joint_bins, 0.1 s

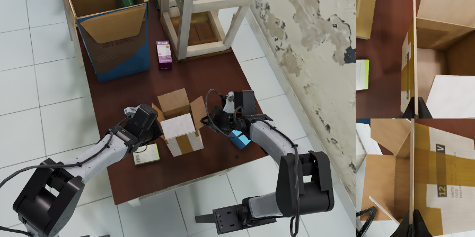R joints -3 91 46 -18 -34 37, 345 -234 266, 41 54 -73, -35 -64 -68, 2. L joints -45 118 76 -13 6 -61, 346 -58 238, 34 -48 -81, 14 -83 55, 2. Camera 37 4 1103, 36 -16 -92, -19 -98 9

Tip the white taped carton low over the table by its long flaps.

129 134 122 148 133 125 0 126 134 127 140 120 135 0
